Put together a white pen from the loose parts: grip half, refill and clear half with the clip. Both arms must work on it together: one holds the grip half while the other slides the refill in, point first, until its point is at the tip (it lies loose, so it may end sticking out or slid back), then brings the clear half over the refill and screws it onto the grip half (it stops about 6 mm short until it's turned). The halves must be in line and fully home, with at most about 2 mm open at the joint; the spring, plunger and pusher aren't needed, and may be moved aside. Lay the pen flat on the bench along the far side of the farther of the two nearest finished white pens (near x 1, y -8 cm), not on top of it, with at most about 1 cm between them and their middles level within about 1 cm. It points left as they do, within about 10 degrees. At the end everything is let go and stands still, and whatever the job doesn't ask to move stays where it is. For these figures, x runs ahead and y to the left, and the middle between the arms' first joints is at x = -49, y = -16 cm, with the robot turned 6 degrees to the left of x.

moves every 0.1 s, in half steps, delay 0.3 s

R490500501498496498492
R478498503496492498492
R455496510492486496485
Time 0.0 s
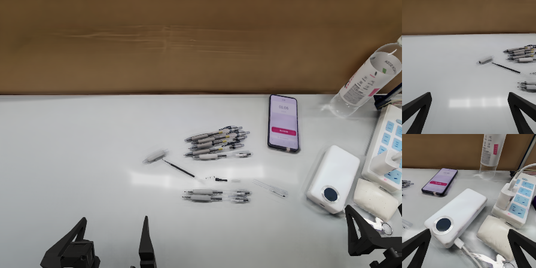C561 R585603272498537593600497503099e601599152 L469603265497537593600501503099e464599144

R435492516490480493485
R427490520488476491485
R429496520486476491485
R443498517490480491485
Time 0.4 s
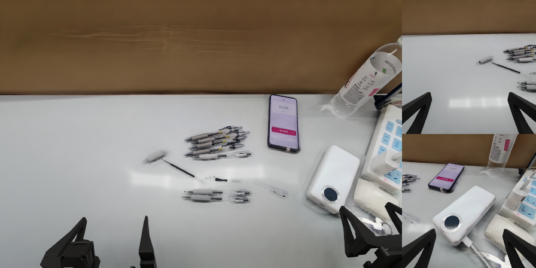C561 R582604272494541591600496508086e601599153 L469603265497537593600501503099e464599144

R443500517488478491485
R437504515485476489485
R443500517490480491485
R441500517490480493485
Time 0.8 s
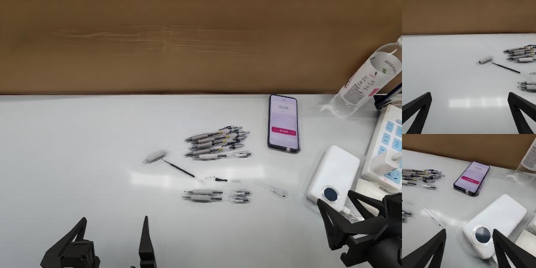C561 R565603276481551584596492527057e600599164 L469603265497537593600501503099e464599144

R431508512484476493485
R435500514486480495485
R435498516488480493491
R421502514484476495500
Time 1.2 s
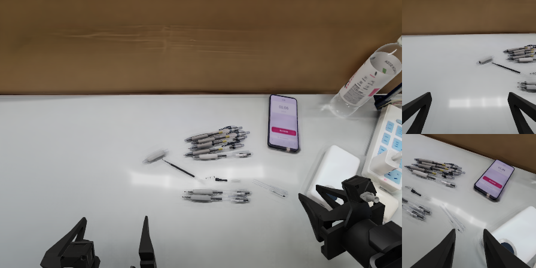C561 R554604278472560575590488542032e600598174 L469603265497537593600501503099e464599144

R421500512486478497500
R423496516488480495500
R421504512484476493500
R423502512486478497500
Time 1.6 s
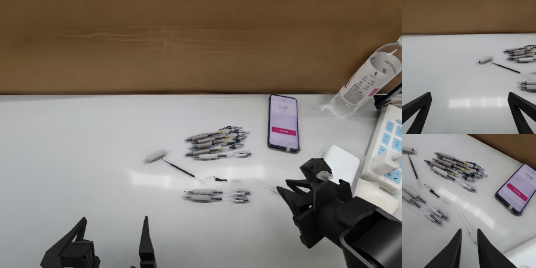C561 R542604281466569564582488556019e597595186 L469603265497537593600501503099e464599144

R425500514486480497500
R421506510482476493500
R423502510486478493500
R423500512486480495500
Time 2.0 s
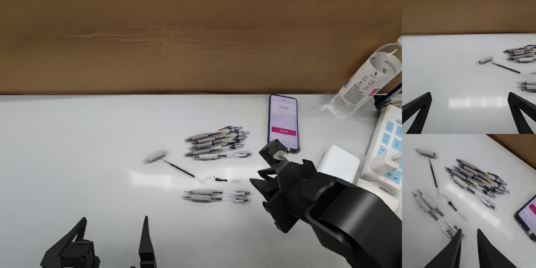C561 R530604284461576552572489569019e592591198 L469603265497537593600501503099e464599144

R426508506484478495500e470456566
R429508508484480493500e472452567
R460504506492488494500
R464512502492490498500
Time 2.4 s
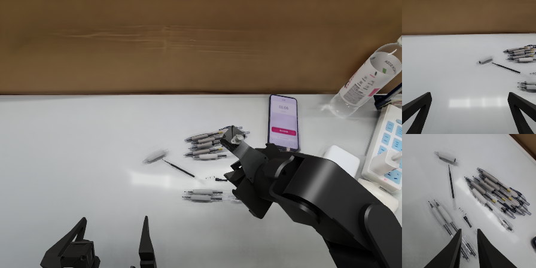C561 R517604287457582538560494580019e586585209 L469603265497537593600501503099e464599144

R464520496492490498500
R460518500492490498500
R460508500494490500500e486472531
R468508498494494500500e492472530
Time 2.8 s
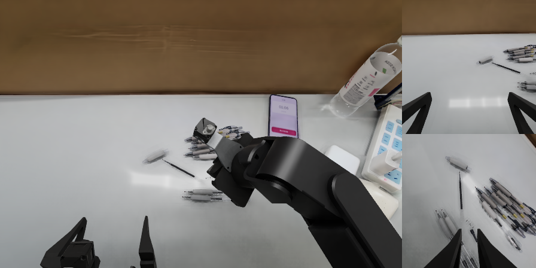C561 R510606289458586530552496585019e583579218 L469603265497537593600501503099e464599144

R484510499496496496500
R492514498
R494518500498498498500
R490516497
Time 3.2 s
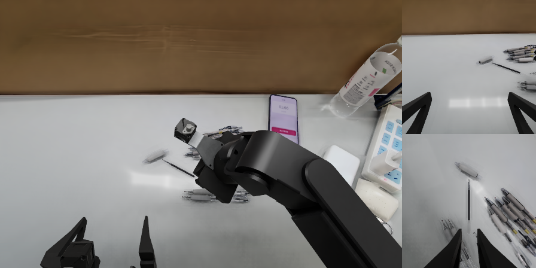C561 R504607289457587525547498588019e580574223 L469603265497537593600501503099e464599144

R490512497
R490506497e499490510
R490502497e499490510
R496498500
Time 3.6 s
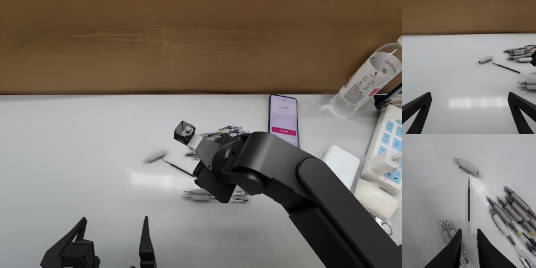C561 R504610289458588523547499588019e580573224 L469603265497537593600501503099e464599144

hold
hold
hold
R504510502
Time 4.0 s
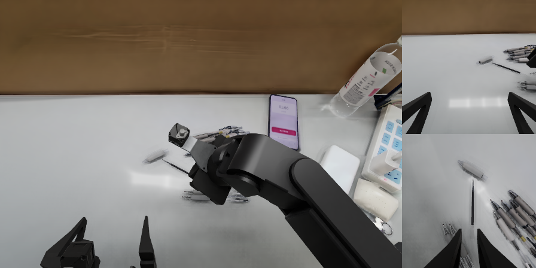C561 R502611289457587523546499589019e580572224 L469603265497537593600501503099e464599144

R504520504
R508530504
R510534505
R508522502
R508518500498502498500
R504518502
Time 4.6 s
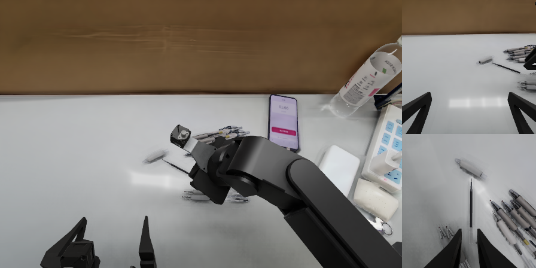C561 R502614290456587523546500589019e580572225 L469603265497537593600501503099e464599144

R504522500e506490508
R504524498e505490510
R508516502
R514516505
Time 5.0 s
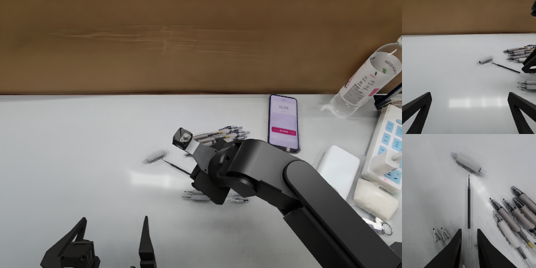C561 R502617290456587523547500588019e580572225 L469603265497537593600501503099e464599144

R512518503
R510518501
R510518501
R508512500
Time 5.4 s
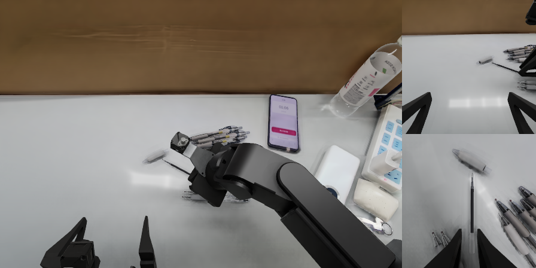C561 R502620290456587523547501589019e580571226 L469603265497537593600501503099e464599144

R508508500
R506506500
R506506500
R506506500
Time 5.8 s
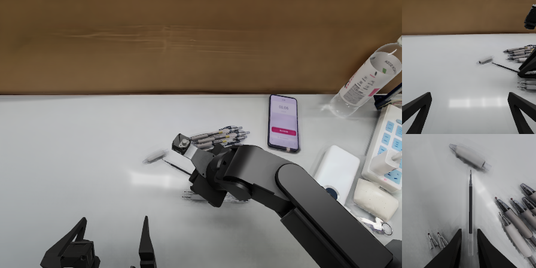C561 R502621290456587523547500588019e580571226 L469603265497537593600501503099e464599144

R506506500
R506506498
R506506498
R506506500
R506504500
R506504500
R504504500
R504504500
R504504500
R506504500
R504504500
R504504500
R504504500
R504504500
R504504500500500498495
R504502500500500498495
R504504500500502500491
R506502500500502500493
R504502498498500500495
R502500496498500500495
hold
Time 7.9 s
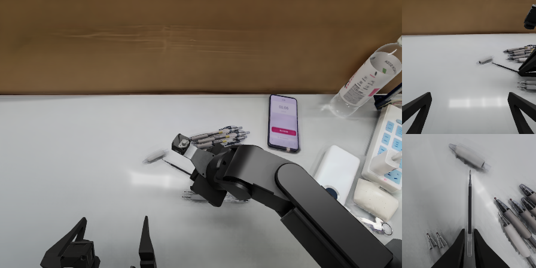C561 R502621290457587523546499589011e580571226 L469603265497537593600501503099e464599144

hold
hold
hold
R494494502502502508505
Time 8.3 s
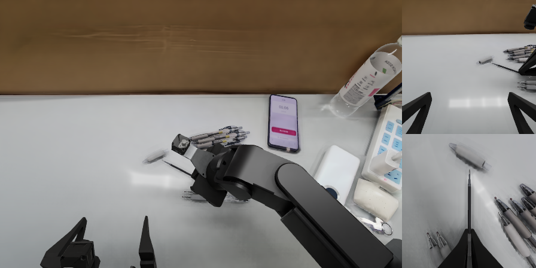C561 R502621290457587523546499589004e580571226 L469603265497537593600501503099e464599144

R484490507505500512500
R473484509509500519500
R464476508511498521500
R472470502507498514500 L502500506498504500495
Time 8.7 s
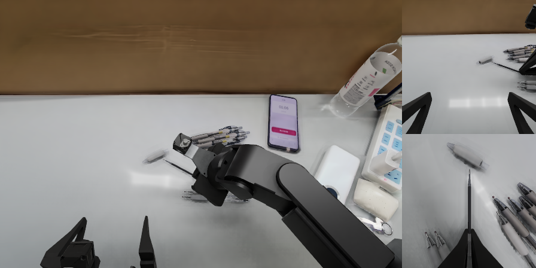C561 R503621291456586524547499588004e580571226 L469603265497537593600501503099e464599144

R480464499502498506500 L503500512498510502495
R484438495504498504500 L506498528496520502490
R482412497508496506500 L500500540494528506490
R478424499509496511500e514492509 L494498532496516506490
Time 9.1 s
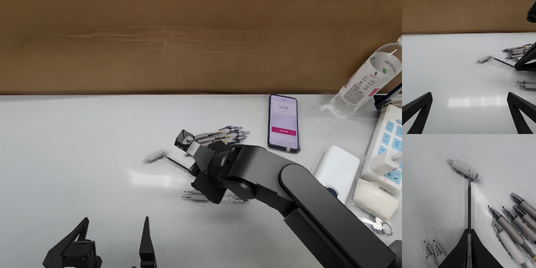C561 R501620293449582528548499588004e581571226 L470604265498538593600500502097e464599144

R494436492522494503500e530498500 L496504532494518506490
R519440483532488492500 L512508537490530503490
R521438475538486494500 L503506550490534507490
R520454467540484494500 L493498554493532510490
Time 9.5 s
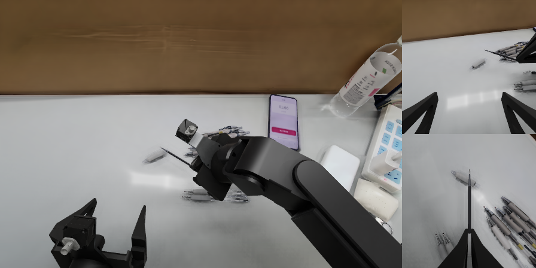C561 R502611292450581530548498587004e585572225 L471602271512541591599502486080e454597152

R516464459538484494500 L495506550490530507490
R520466463536486492500 L503514546488532505490
R518462463536484494500 L501512550490532507490
R518462465538484494500 L495510550488532507490
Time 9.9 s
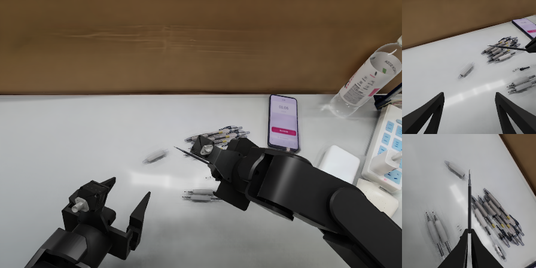C561 R510605290455577545543475587004e594573222 L474602278530545584593504465066e445593162

R520466461536484494500 L495510550488530507490
R520468459534484492500 L493512550488530507490
R520466461536486492500 L497518548488530505490
R520466461536484494500 L493524550488530507493
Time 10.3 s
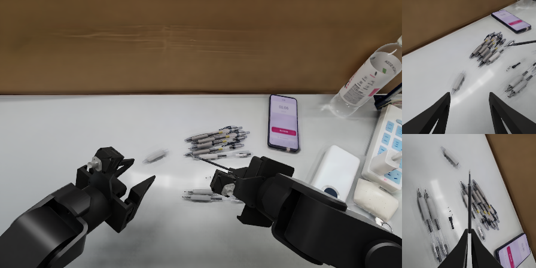C561 R520601286459566563532446578004e607575217 L478603288551552568579504438048e436584181

R520472459534484494500 L492536546488526507500
R524472461534486492500 L488548541486520505500
R522472459532486492500 L491550522488510503500
R520472459532484492500 L491544510490502503500
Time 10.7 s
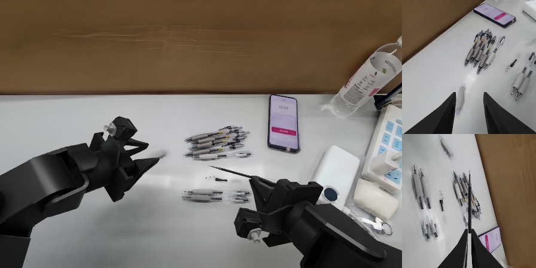C561 R529597281460552576521425563004e619574211 L481604297564557551560503420035e434572199

R522474459532484492500 L504530496494502502500
R524476461532486492500e540496462 L506516498
R524478461532486492500e538496462 L506498504
R524478461530488494500 L506496504
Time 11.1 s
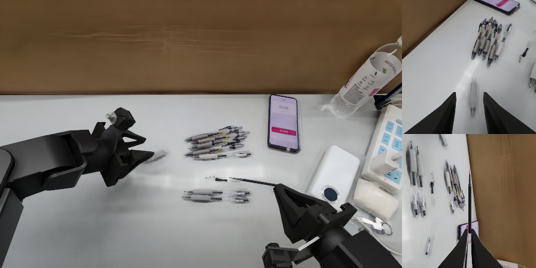C561 R538593277459536584509410543004e629571205 L478611301566561544554501416035e434563209

R511480477518492497500 L506496502
R505486476514492497500 L506496502
R499480474520488497500 L506496502
R510486472518490497500 L504496502
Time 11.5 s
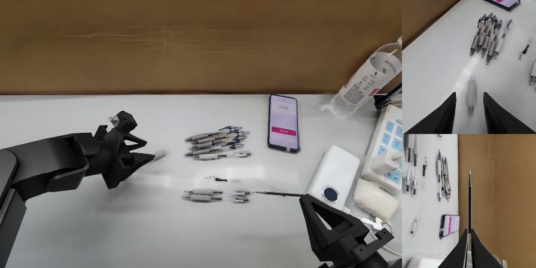C561 R547590272457519588499402521004e638569198 L478612300566562543554500416035e434563210

R505494480510494499500
R483490481510494499500
R473486481516492497500
R473488481514492499500
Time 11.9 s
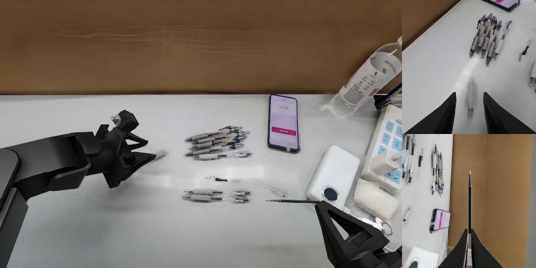C561 R551588269454510588494401509004e642567195 L479612301566562543554500416035e435563210

R471494484506494500500
R468496490
R462494492500496506500
R462492494500496506500
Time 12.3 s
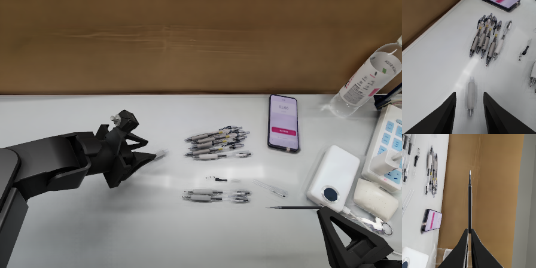C561 R550586267452503588490401498004e642567194 L479612301566562543554500416035e435563210

R462490494500494506500
R468490494502494506500
R474490495502496504500
R474492495
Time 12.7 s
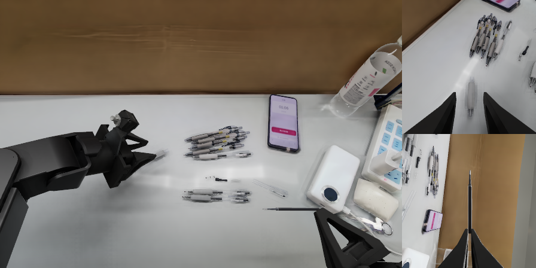C561 R549587266452504588490401499004e642567194 L479612301566562543554500416035e435563210

R472488494500496506500
R472488496500496506500
R478490495500496504500
R488492497
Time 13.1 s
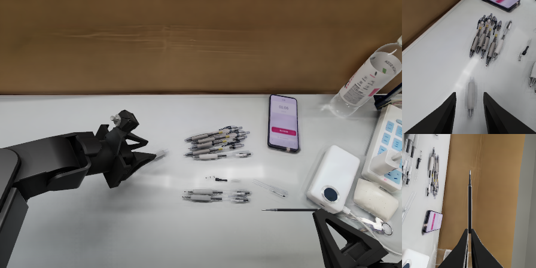C561 R548587266452504588489401498004e641568195 L479612301566562543554500416035e435563210

R494494500
R496494500
R496494500
R496494500
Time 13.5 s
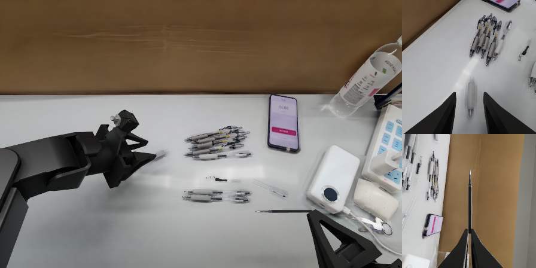C561 R546587266451504587490400499004e640569195 L479612301566562543554500416035e435563210

R496496500
hold
hold
hold
hold
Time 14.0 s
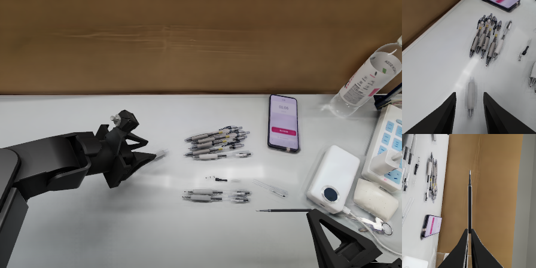C561 R545586266451503587491400498004e640569195 L479612301566562543554500416035e435563210

L502510500500504500500
L506518502500508500500
L502528504498508504500
L502526504498506502500
L498520500
L494522498
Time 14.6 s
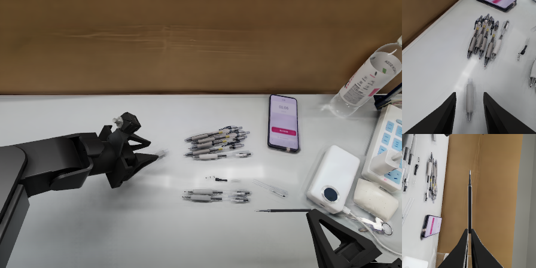C561 R545586266451503587491400498004e640569195 L480613301568561541551501414035e436561212

L496520500
L496518500
L498512502
L494512502
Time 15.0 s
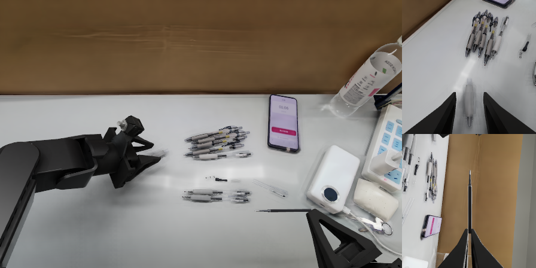C561 R545586266451503587491400498004e640569195 L481617301569560539549500413035e437559215

L494512502
L496514500
L496512502
L498508502
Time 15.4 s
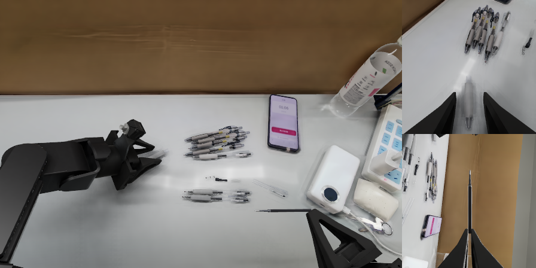C561 R545586266451503587491400498004e640569195 L481619301570560539549500413035e438559217

L496504502
L496502502
L496502502
L496502502
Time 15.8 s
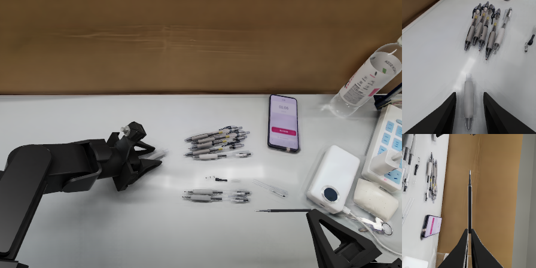C561 R545586266451503587491400498004e640569195 L481621301569561539549500413035e439558218

L496502500
L496502500
hold
hold
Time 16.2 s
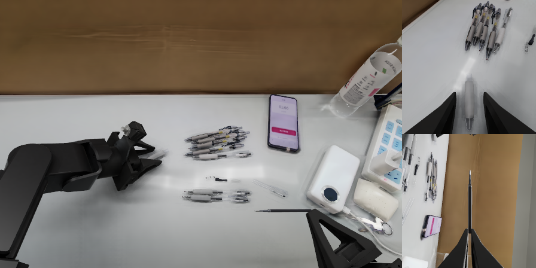C561 R545586266451503587491400498004e640569195 L481621301569561539549500413035e439558218

hold
hold
L498502500500500500495
L498502500500500500495
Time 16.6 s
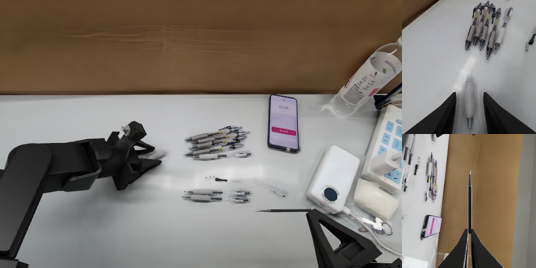C561 R545586266451503587491400498004e640569195 L481621301569561539549500413035e439558218

L498502500500500502490
L500502498500500500490
L500502500500500500490
L500500500500500500490
L500502498500500500491
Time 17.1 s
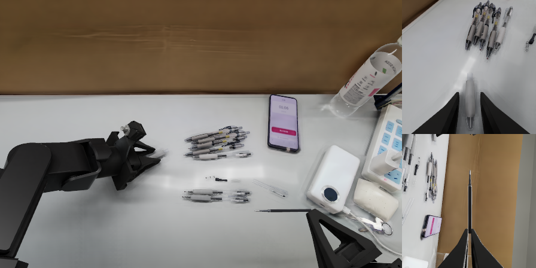C561 R545586266451503587491400498004e640569195 L481621301569561539549500413024e439557218

L500502498500500500493
L500498500500500500494
L502500500500500500495
L502498500500500500495
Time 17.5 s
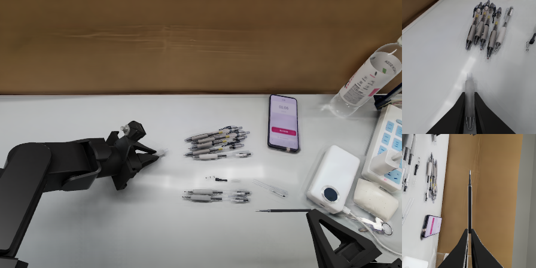C561 R545586266451503587491400498004e640569195 L481621301569561539549500413012e439557218

L500488500500500500505
L500478498
L502450498
L504422500
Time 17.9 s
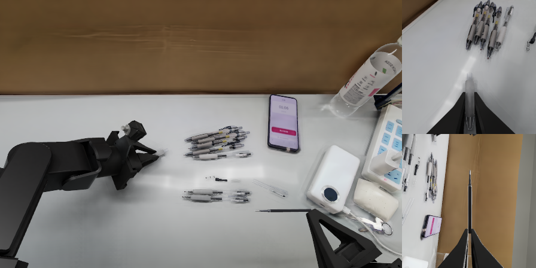C561 R545586266451503587491400498004e640569195 L481621301568562538549501413011e439558218

L503404490506506496500
L510406472508514498500
L521434453508520500500
L527456443504522500500
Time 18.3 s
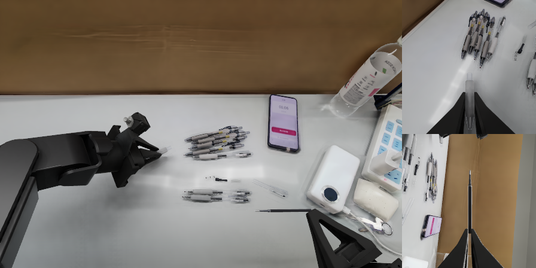C561 R545586266451503587491400498004e640569195 L483612300568564535548498412011e437561214

L527468437502522502500
L514478463504514502500
L514476461504516502500
L519474447502520504500e471488484
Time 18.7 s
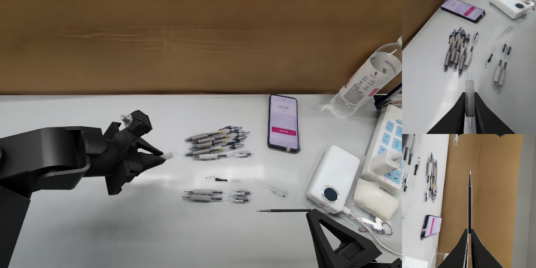C561 R545586266451503587491400498004e640569195 L488601290573563526536498407011e434565208

L528472433504524504500e465484482
L515488449502518506500
L519486451502518504500
L525478445500520502500
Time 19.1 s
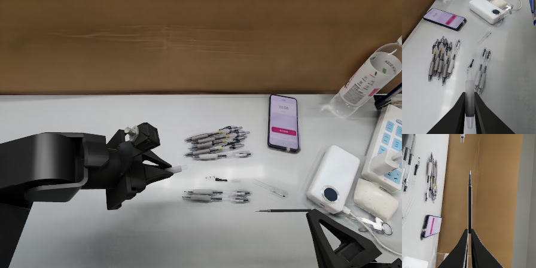C561 R545586266451503587491400498004e640569195 L492595281576563518524499403011e431565205

L523478443504522504500
L514486459502516502500
L520490471500510500500
L523494479500506502500
